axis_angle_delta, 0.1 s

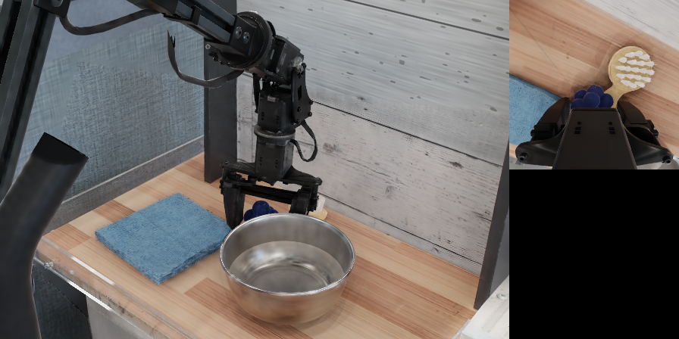R 357 78 23, -15 -3 -99, 43 -90 -4, 55. Camera -89 -308 431, 64 58 -51, 67 -74 0

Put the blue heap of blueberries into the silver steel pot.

position: 0.0 0.0 0.0; rotation: 0.70 0.13 -0.71 0.2; gripper: 5.6
